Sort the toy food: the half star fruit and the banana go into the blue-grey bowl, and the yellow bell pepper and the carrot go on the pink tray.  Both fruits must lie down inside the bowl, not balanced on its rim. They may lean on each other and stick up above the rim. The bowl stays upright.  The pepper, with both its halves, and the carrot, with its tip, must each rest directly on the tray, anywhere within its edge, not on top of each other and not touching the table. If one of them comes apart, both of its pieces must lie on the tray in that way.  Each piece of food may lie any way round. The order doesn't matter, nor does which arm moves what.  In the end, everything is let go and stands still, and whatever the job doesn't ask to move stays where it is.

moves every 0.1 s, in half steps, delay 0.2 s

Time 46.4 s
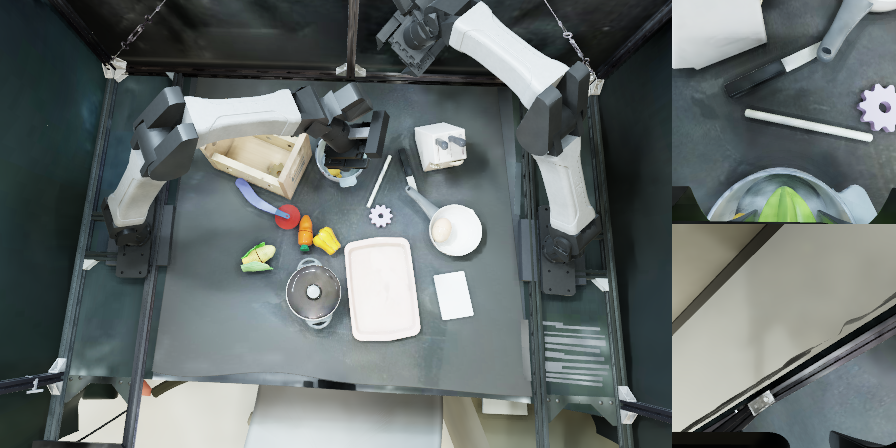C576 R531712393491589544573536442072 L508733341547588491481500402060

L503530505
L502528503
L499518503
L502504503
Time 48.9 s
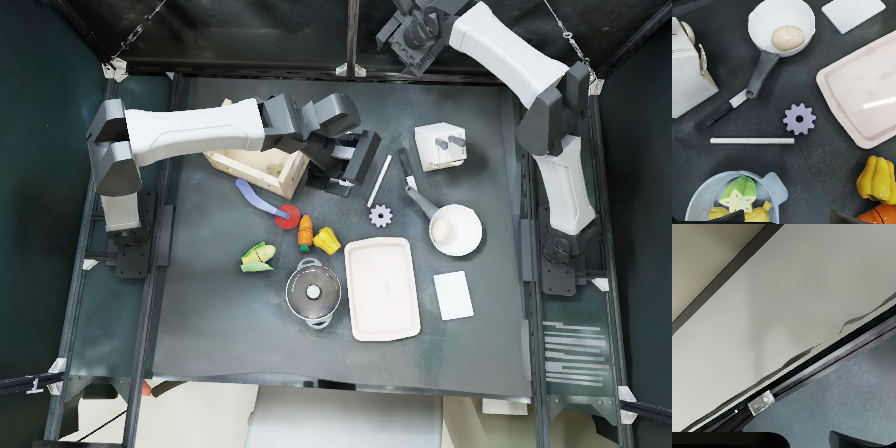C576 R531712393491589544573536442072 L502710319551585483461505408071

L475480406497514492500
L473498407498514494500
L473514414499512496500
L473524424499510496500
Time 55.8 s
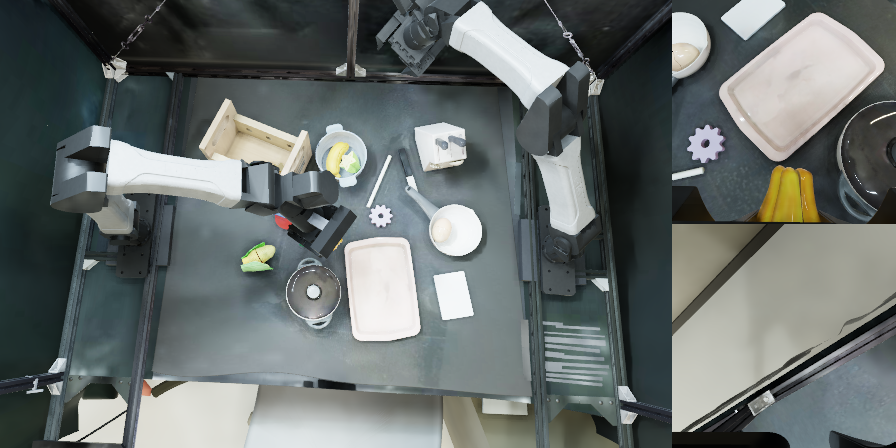C576 R531712393491589544573536442072 L494720294550582473443507418044

hold
L527502487501498504500
L551502473500498507500
L577502465500496507500
L587506458501494509500
L573514465503492512500
L569520470503490515500
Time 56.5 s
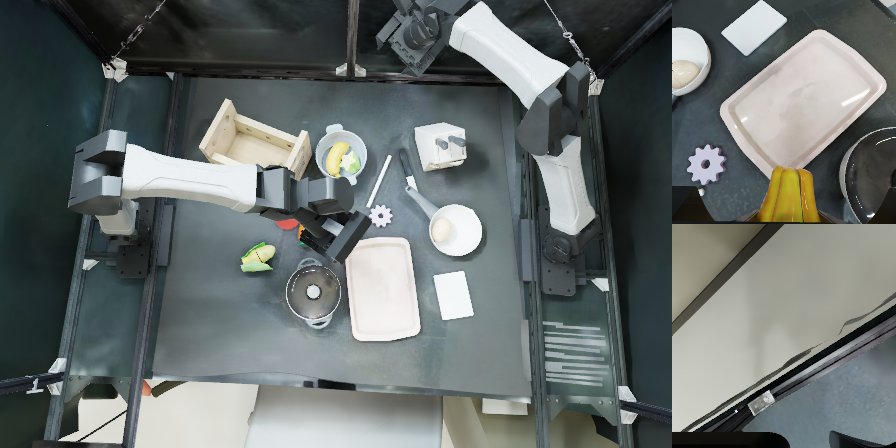C576 R531712393491589544573536442072 L506718288550582471443505418044

L568526471504490517500
L566528472504490517500
L551552475505492518500
L530570484505492518500
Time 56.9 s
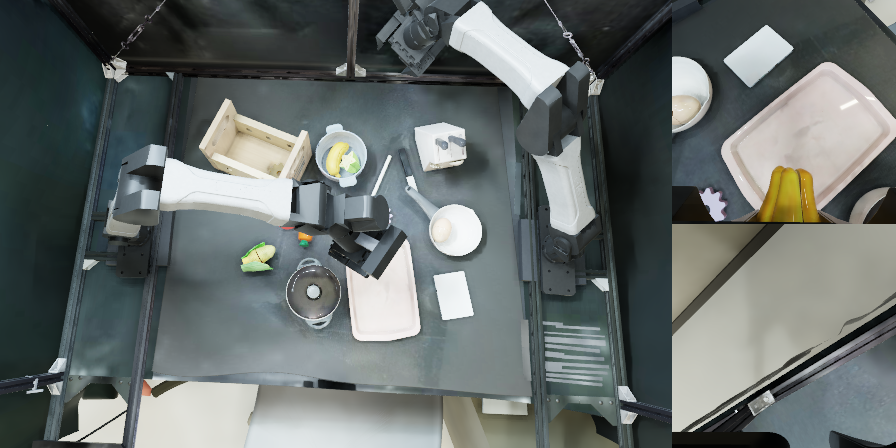C576 R531712393491589544573536442072 L518718282548583472445503416044

L513572494507492517500
L501574502506492515500
L502564506505494511500
L506552506504494507500
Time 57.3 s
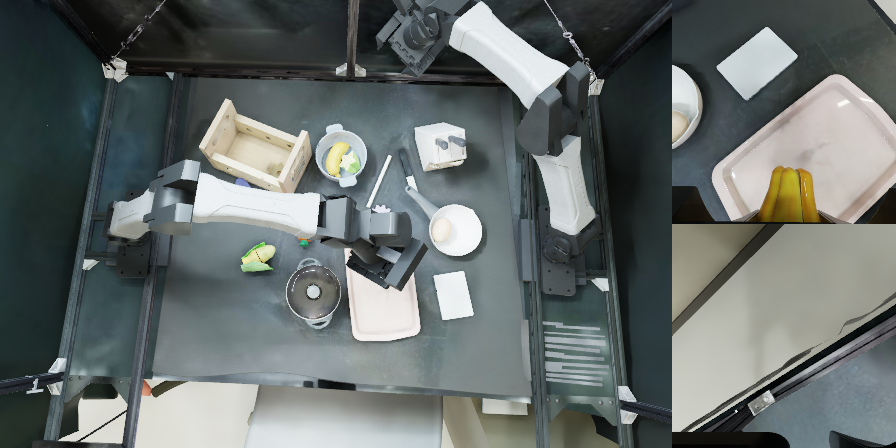C576 R531712393491589544573536442072 L521726279543586473447500415044

L508550504506496506500
L508552504506496506500
L508554504506498506500
L508546504505498504500
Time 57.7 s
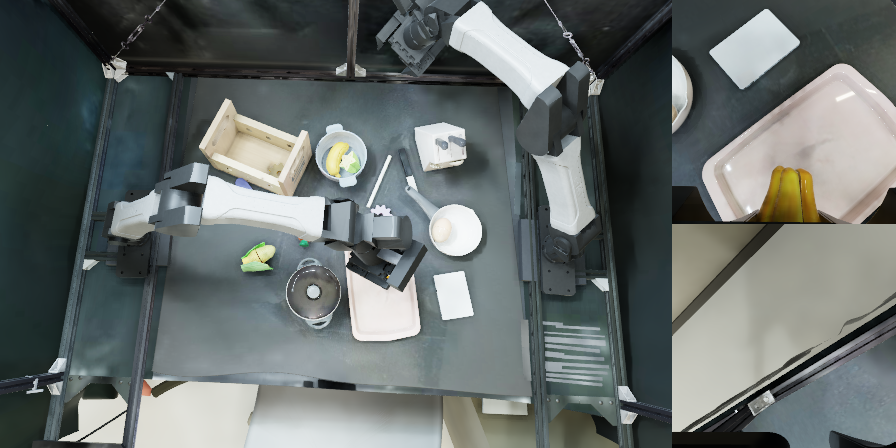C576 R531712393491589544573536442072 L521730280542587474448499414044

L505542504
L502540506
L498542508505498504500
L496538508505498504500
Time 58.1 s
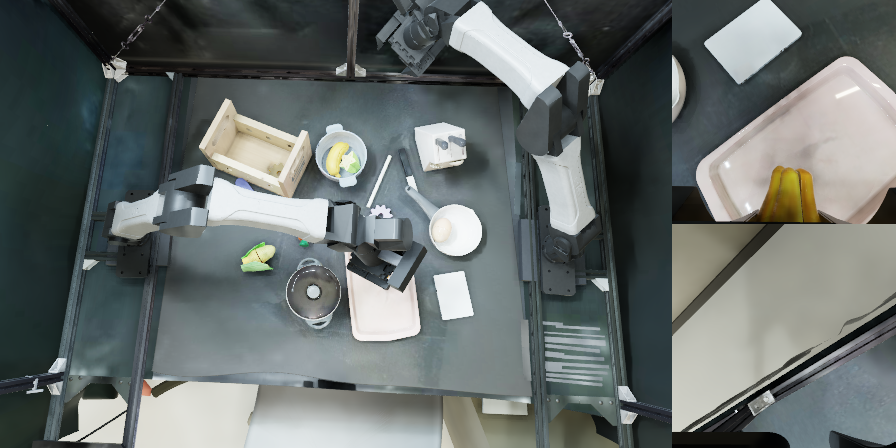C576 R531712393491589544573536442072 L521733280541587474448499414044

L503528508504498502521
L503526508504498502521
L503524508504498502513
L503524505
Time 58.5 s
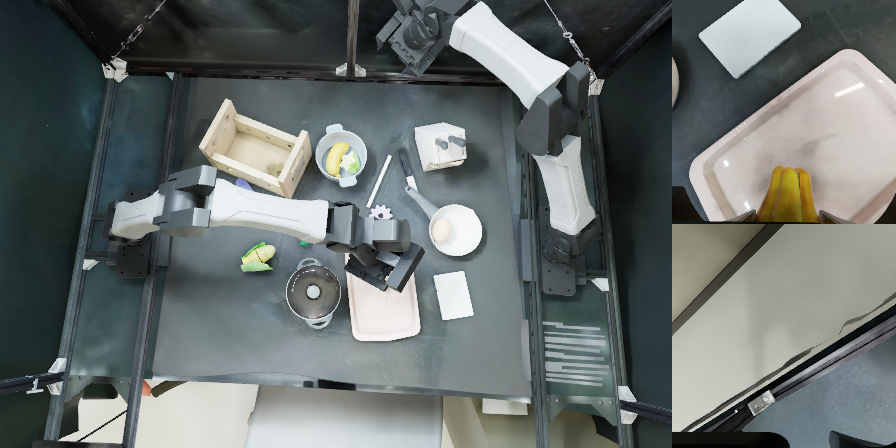C576 R531712393491589544573536442072 L520734280540588474448498414067

L503524505
L502524506
L502522506
L501516504
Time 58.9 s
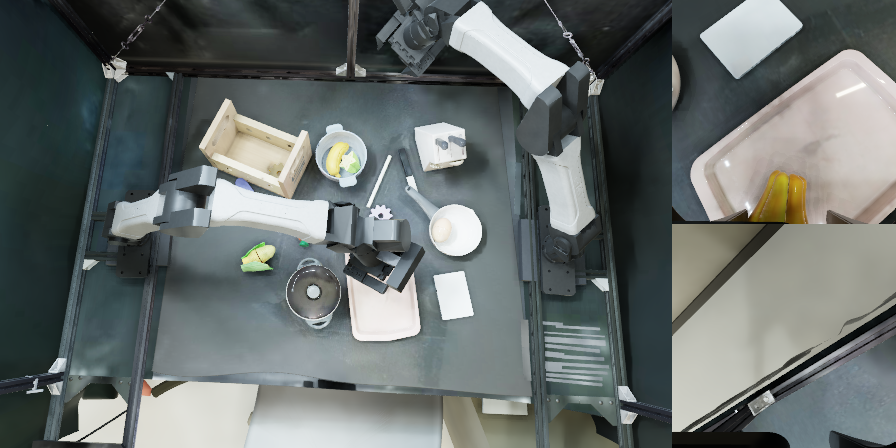C576 R531712393491589544573536442072 L521735280540588475449499414065

L501506502
hold
L503494501
L503492501
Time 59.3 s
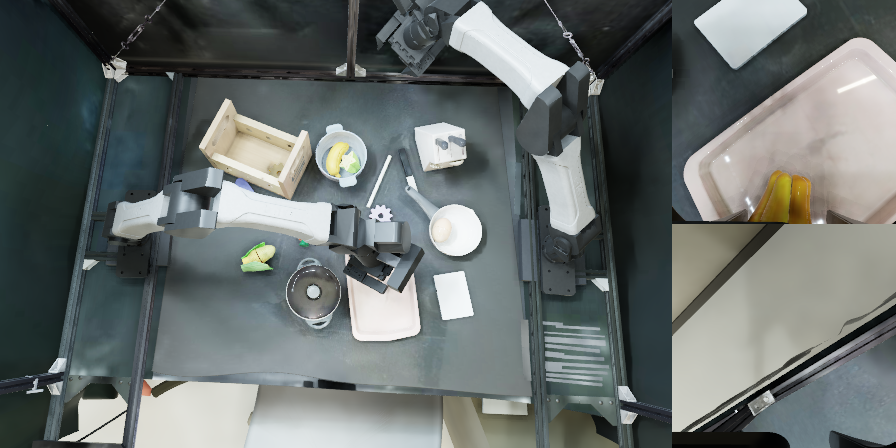C576 R531712393491589544573536442072 L520738281539589476449499414065

L503492498
L503494498
L503494498
L503494501
L503494501
L503494501
L503494498
L502494499
L502478499499502496500
L502462499500502493500
L502436499499514491500
L501408497499524488500
L496380498499538488495
L493362497500548490495
L465378512500554493494
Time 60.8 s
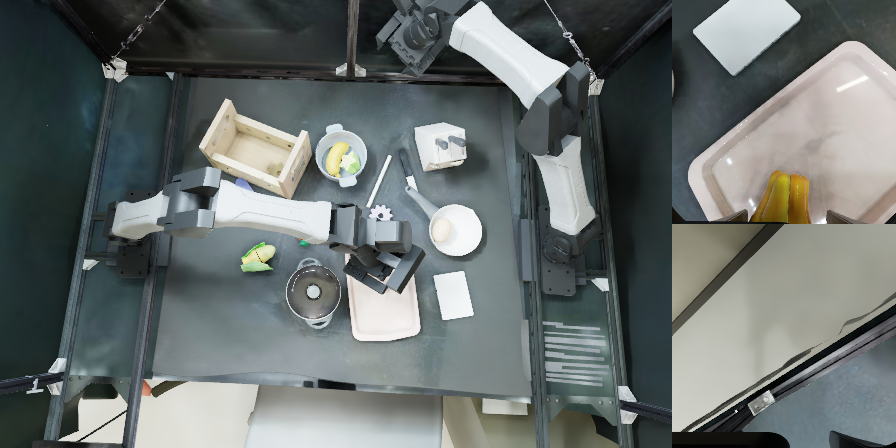C576 R531712393491589544573536442072 L521733280539588474443501418062

L432404524502558499500
L395452537503558505500
L383484541504558509500
L405500528501544509500
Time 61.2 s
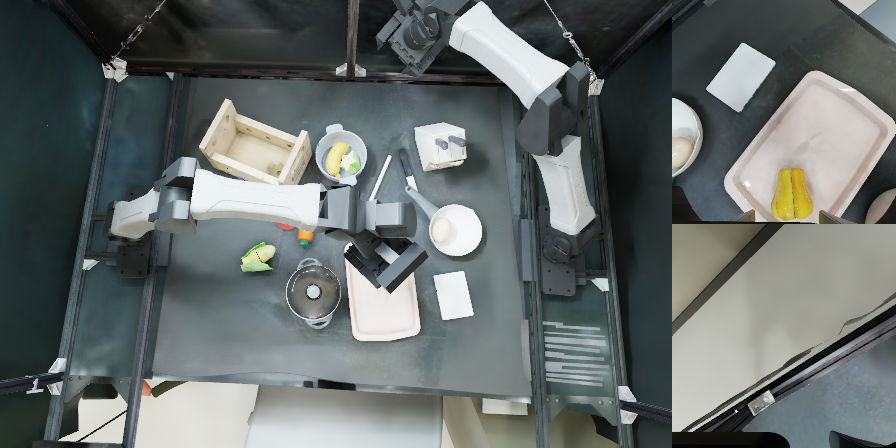C576 R531712393491589544573536442072 L519715282538586465425507435055

L416500523501546504500
L417494524500550500500
L427488518500540500500
L425482524499542498500
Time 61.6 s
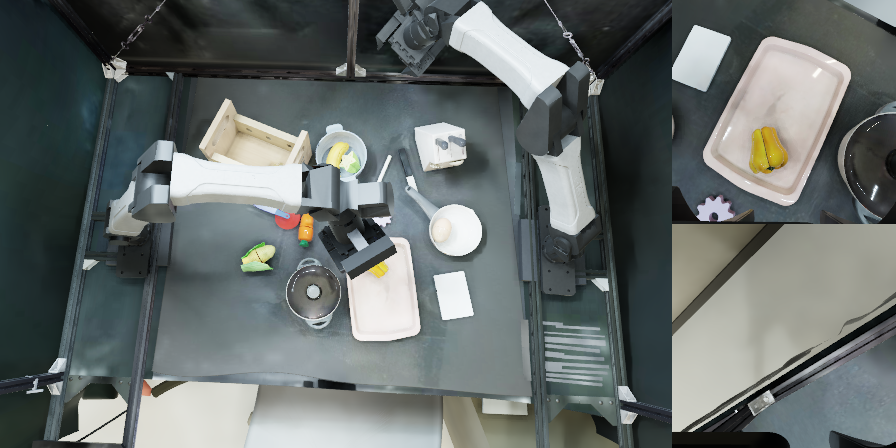C576 R531712393491589544573536442072 L505717287526588460412504453055

L421482527499546496500
L429488519499540498500
L424496523499540498500
L430500521499540498500
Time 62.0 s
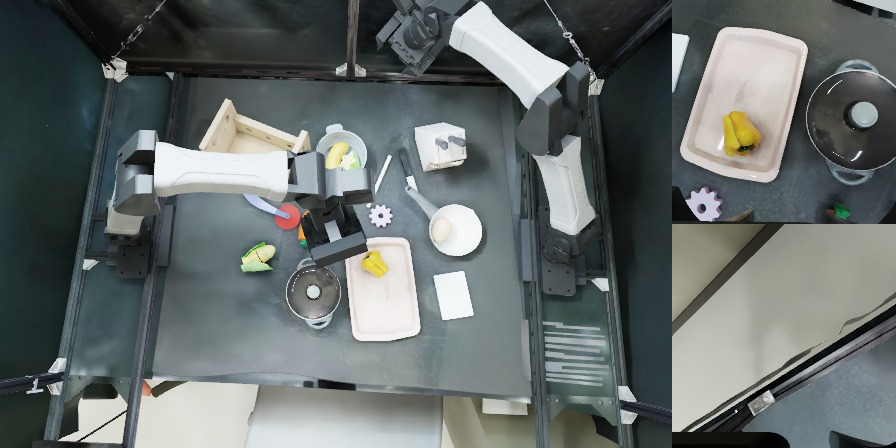C576 R531712393491589544573536442072 L495716292518588457405504470055

L427502518497538499500
L445510511498534501500
L461516502497528499500
L472522497496524501500
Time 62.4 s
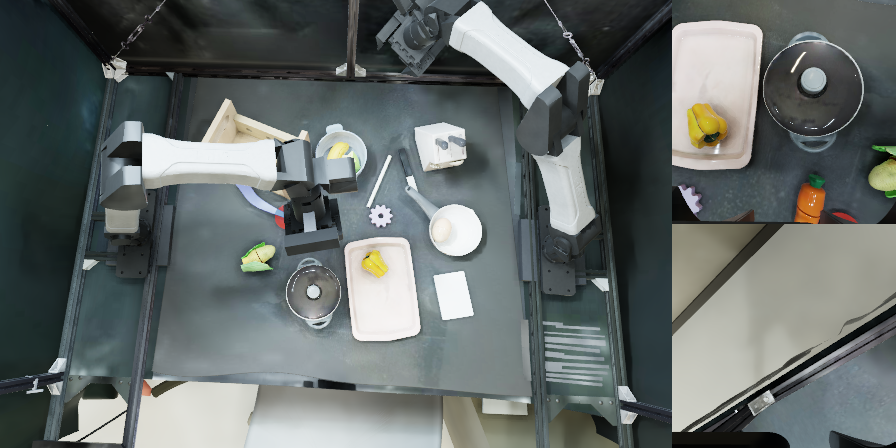C576 R531712393491589544573536442072 L487717296511589455401504485055

L475522495497520502500
L479520497497516502500
L479524497496512505500
L474530498494510506500
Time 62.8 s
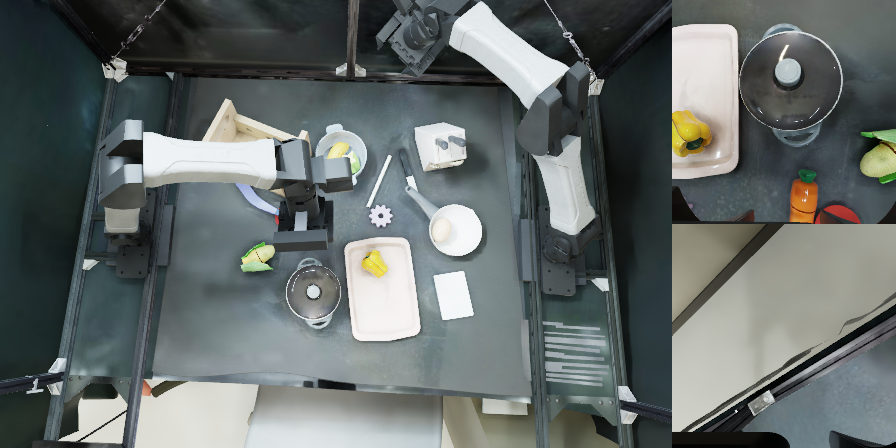C576 R531712393491589544573536442072 L486719296508589454400506496055

L476532500496510508500
L476534500496510508500
L482528498497506507500
L482524498496504508500
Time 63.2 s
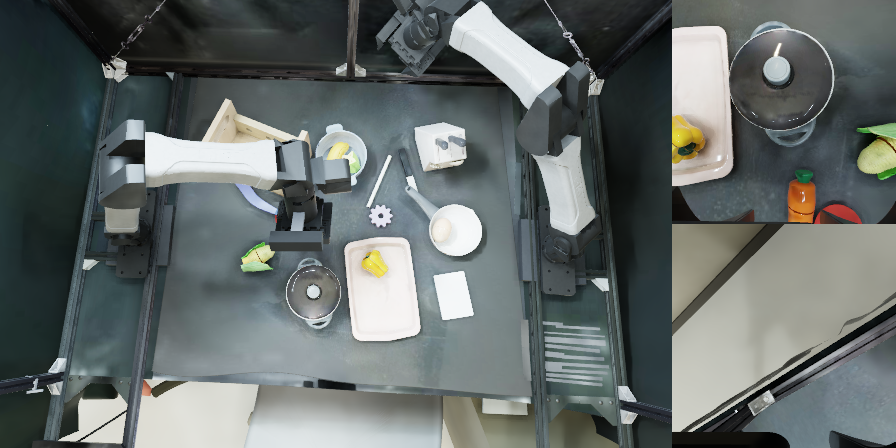C576 R531712393491589544573536442072 L485721296506589454400506500055

L484522498497502507500
L484520498497502507500
L484518498497502507500
L484518498497502507500
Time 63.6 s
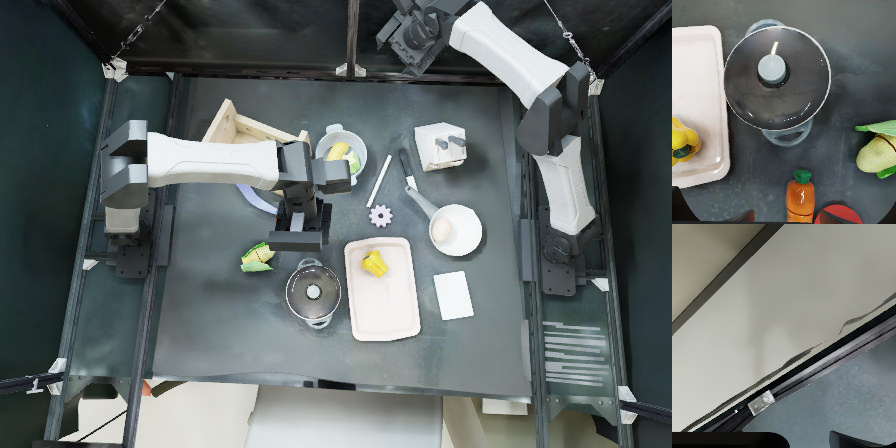C576 R531712393491589544573536442072 L484722296505589454400506501055

L486516500496502505500
L490512500
L494504499
hold
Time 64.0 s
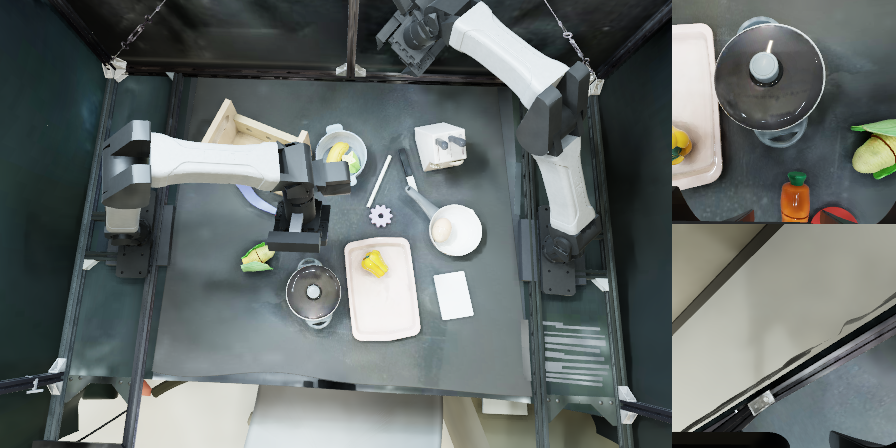C576 R531712393491589544573536442072 L482724296502588453400503502055

hold
hold
hold
hold
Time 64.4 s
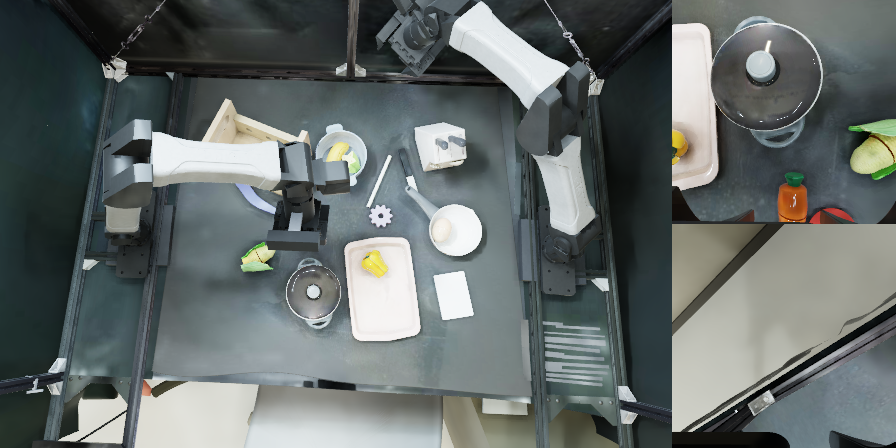C576 R531712393491589544573536442072 L482724296502588452400503502055

L502502503501498504500
L502506506501496509500
L505514511500494514500
L508516516501490516500
L506522515501490516500
L500526514502492518500
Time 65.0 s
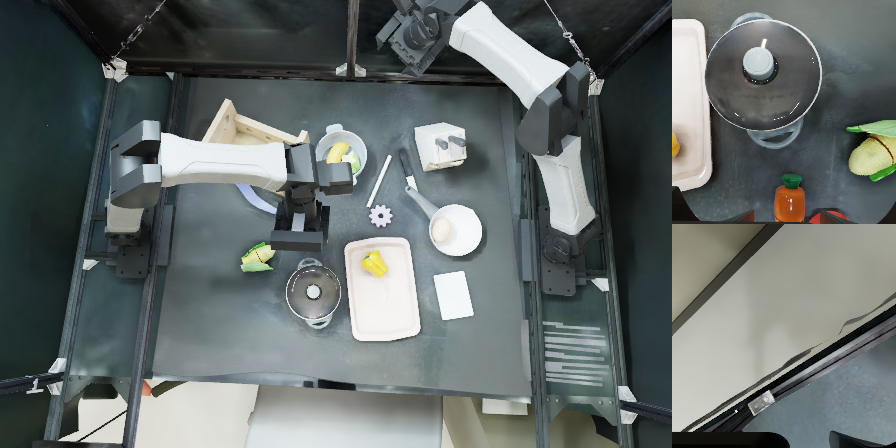C576 R531712393491589544573536442072 L483727297498587452400498501055

L494536509502494518500
L493542507503496519500
L493540507504496517500
L496534508505496514500
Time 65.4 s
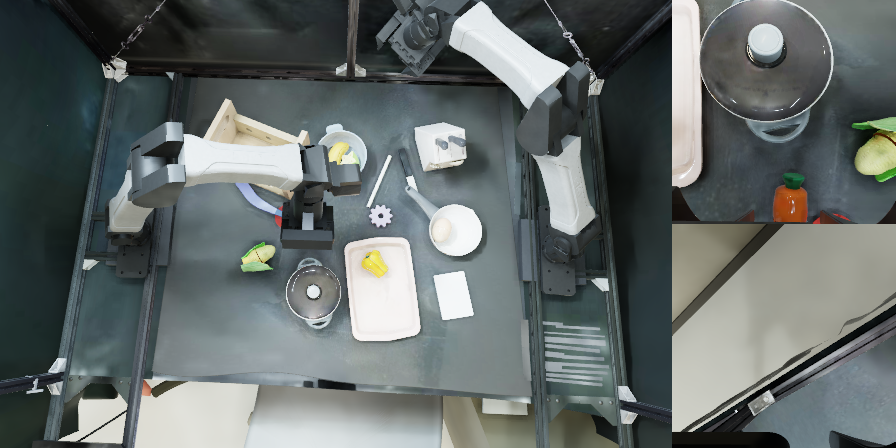C576 R531712393491589544573536442072 L482733298491587451401489499055

L501524509504496509500
L504518509504498507500
L507508510505498504495
L507502510506498501495
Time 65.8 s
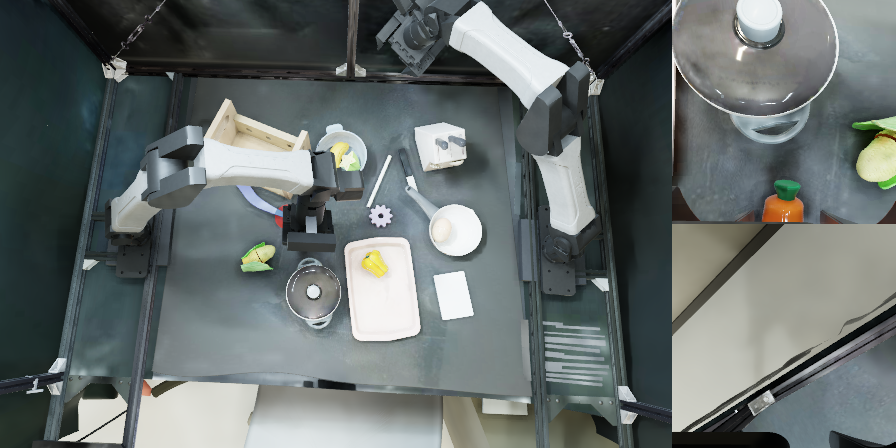C576 R531712393491589544573536442072 L480739297485585450402482499055

L507500510506498501490
L507498510506498501490
L507498510506498501495
L507498510506498501490
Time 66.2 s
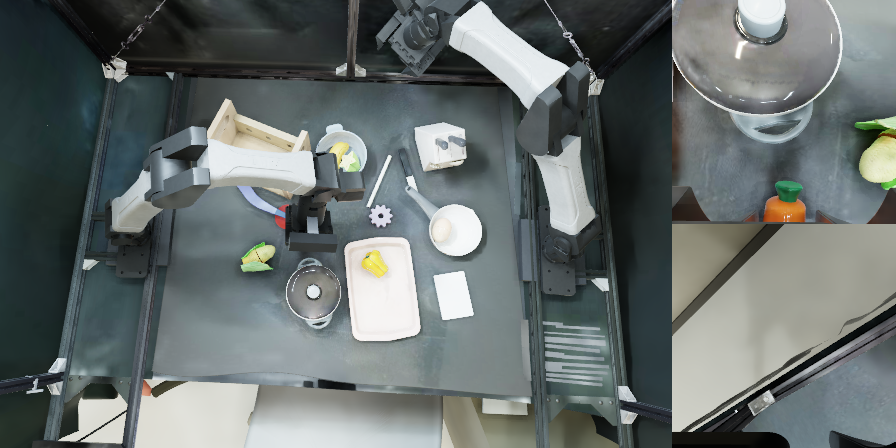C576 R531712393491589544573536442072 L480739297485585450402482499035

L506498508506498501490
L502500506504498499490
L499500506503500501490
L499500503503500501495
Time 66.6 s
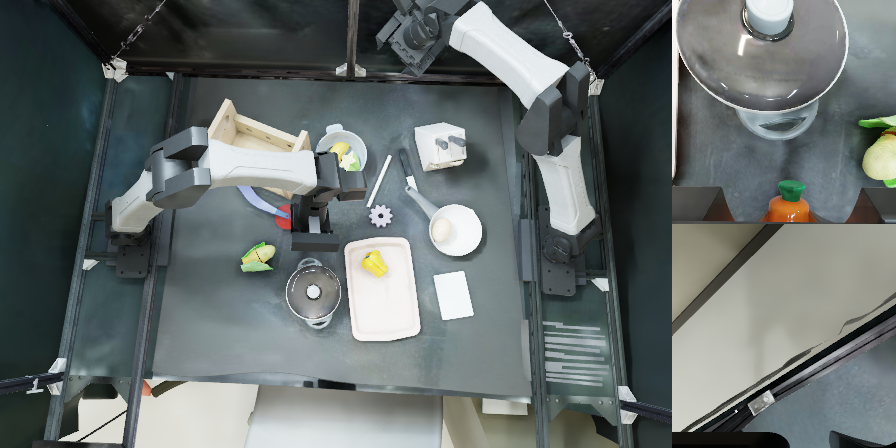C576 R531712393491589544573536442072 L481739298485586451402482498030

L500500500500500500490
L500500500500500500495
L499500498500500500495
L500484500499500496495
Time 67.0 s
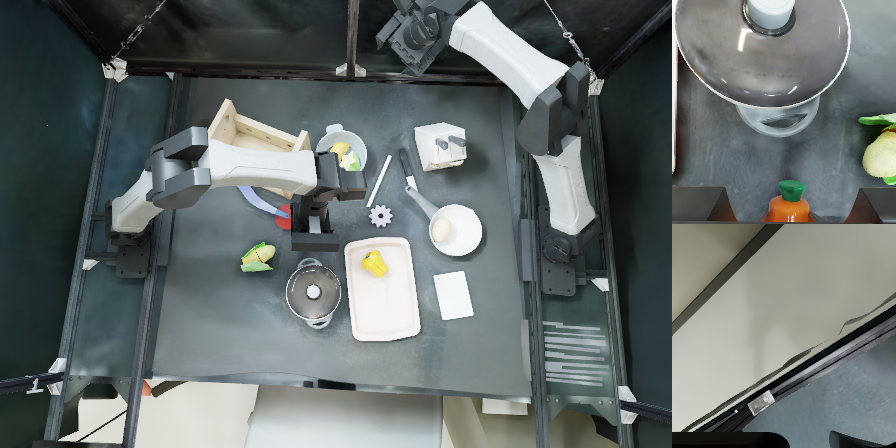C576 R531712393491589544573536442072 L481739299485587452402481497027

L502470499500500493505
L502448499499500488500
L502426499500500483500
L502396499500500476500
L499378498500500471500
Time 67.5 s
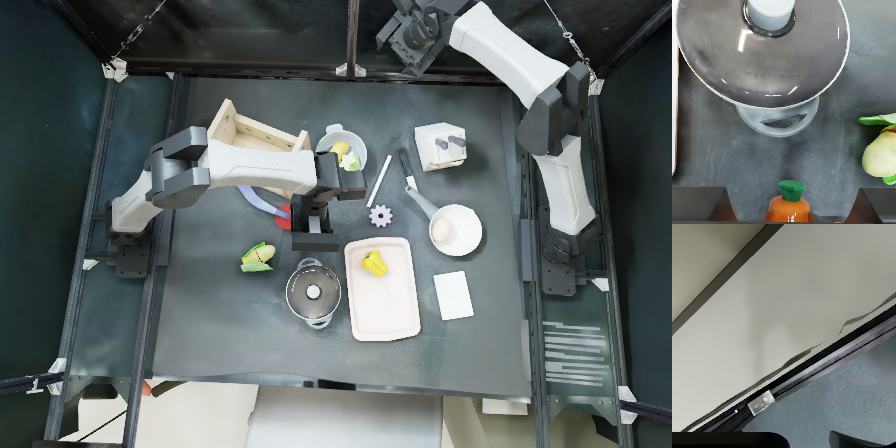C576 R531712393491589544573536442072 L481737299486587452401483497027

L496406498498500479500
L492444496497502488500
L491480494
L493492493
